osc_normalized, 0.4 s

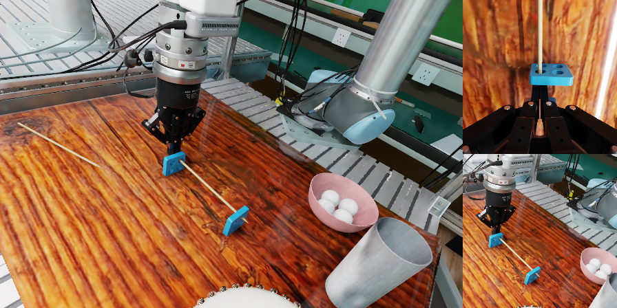R 492 -74 38, -1 1 -100, 100 -1 -1, 3. Camera 753 242 364, -66 -45 -60, -67 71 21

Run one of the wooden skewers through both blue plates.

[-0.003, 0.001, 0.000, 0.000, 0.000, 0.000, 0.63]
